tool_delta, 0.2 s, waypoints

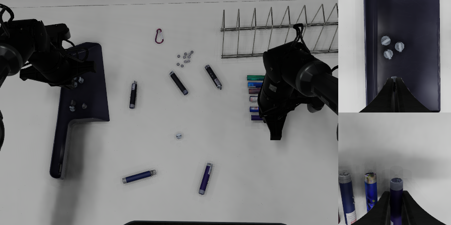R 159 834 364, 2 100 -2, -5 -2 -100, 12. L -292 801 448, 5 99 11, 100 -5 5, 2. Camera 863, -7 91 41, 100 8 0

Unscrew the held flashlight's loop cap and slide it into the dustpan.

R507498517499502500488 L499490520504497508498
